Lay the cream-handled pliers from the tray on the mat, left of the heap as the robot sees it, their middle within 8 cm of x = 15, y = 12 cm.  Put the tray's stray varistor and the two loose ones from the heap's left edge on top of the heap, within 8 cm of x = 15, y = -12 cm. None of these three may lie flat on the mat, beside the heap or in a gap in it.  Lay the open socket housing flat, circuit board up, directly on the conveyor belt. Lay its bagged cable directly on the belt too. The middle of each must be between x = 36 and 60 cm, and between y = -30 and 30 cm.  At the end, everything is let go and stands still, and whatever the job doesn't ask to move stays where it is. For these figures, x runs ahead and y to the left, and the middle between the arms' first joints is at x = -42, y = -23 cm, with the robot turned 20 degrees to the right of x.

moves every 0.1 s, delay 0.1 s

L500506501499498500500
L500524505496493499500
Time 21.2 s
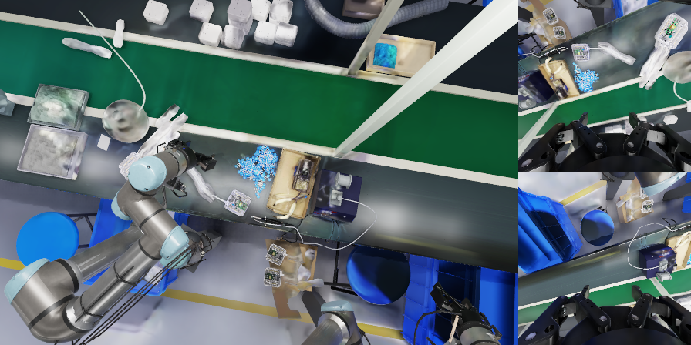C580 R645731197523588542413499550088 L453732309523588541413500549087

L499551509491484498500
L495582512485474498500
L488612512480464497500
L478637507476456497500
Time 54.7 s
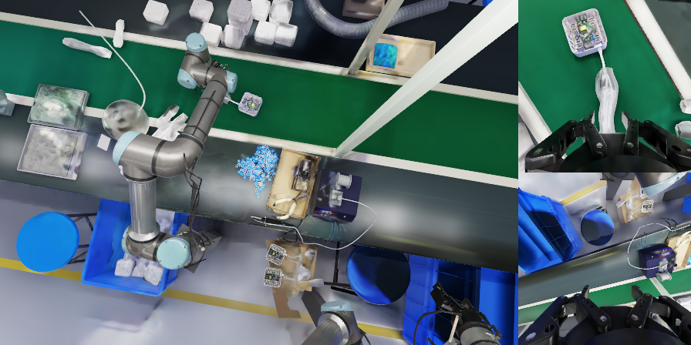C580 R645731197523588542413499550088 L441823415500600500433500426062

hold
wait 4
L507499497500502500500
L527497489500509500500
L557494474500519500500
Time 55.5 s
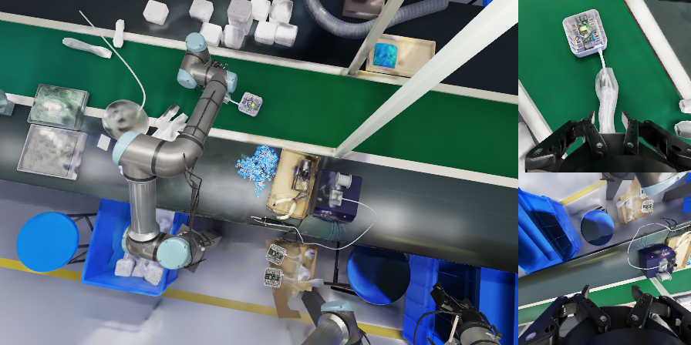C580 R645731197523588542413499550088 L441822415500600500432500426062

L593492454500531500500
L625489430500544500500
L605491438500538500500
L621490417500546500500
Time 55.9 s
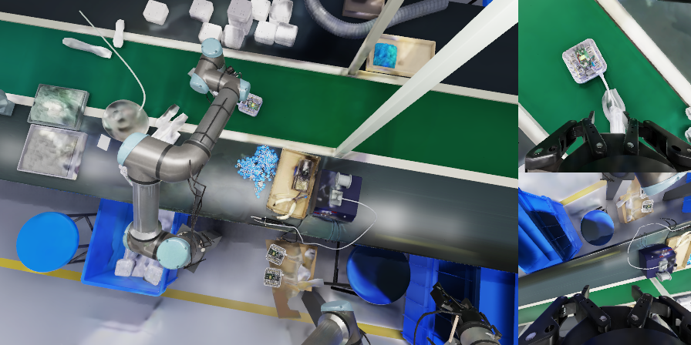C580 R645731197523588542413499550088 L460820406500600500418500443062

L588493435500535500500
L606492409500545500500
L580494428500535500500
L598493397500548500500
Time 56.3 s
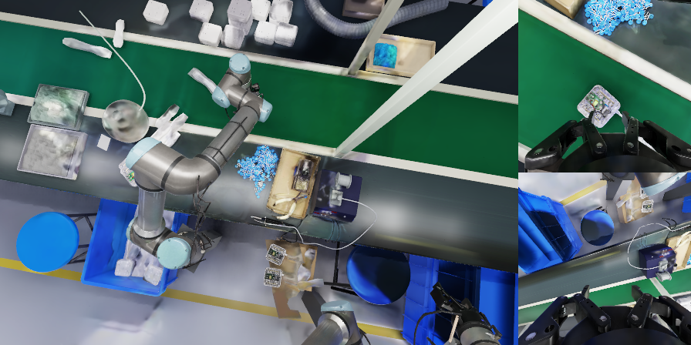C580 R645731197523588542413499550088 L486818388500600500403500474062

L574495418500537500500
L587494386500550500500
L565496410500538500500
L573496379500550500500
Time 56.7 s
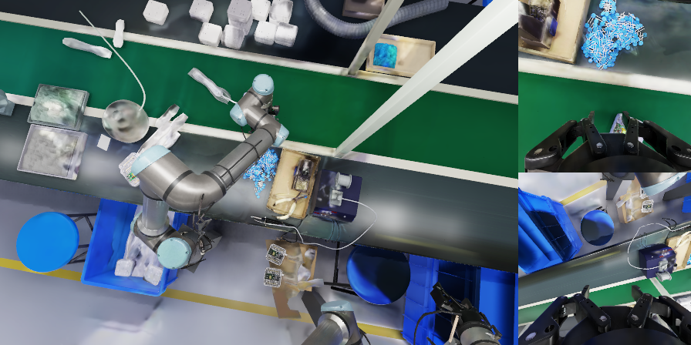C580 R645731197523588542413499550088 L506816366500600500400500510062

L554498406500539500500
L558498377500550501500
L541499405500539501500
L541500380500549501500
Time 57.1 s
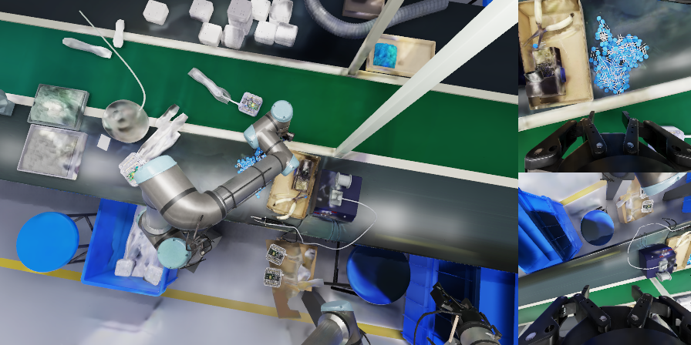C580 R645731197523588542413499550088 L522815340500600500411500545062

L535502363500555500500
L525502387500546500500
L518504379500549500500
L509505382500549500500
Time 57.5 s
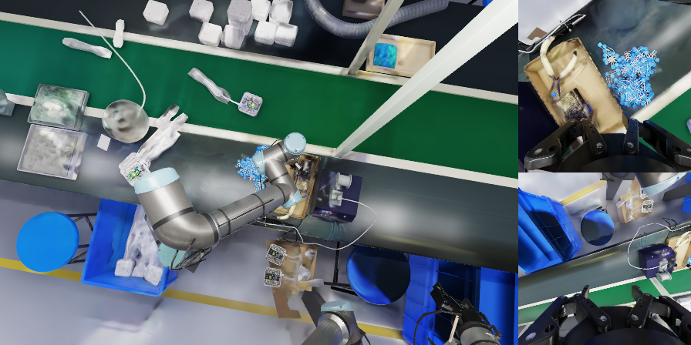C580 R645731197523588542413499550088 L530814315500600500433500574062

L502506385500549500500
L497507398500544500500
L494506422500534500500
L495505449500523500500
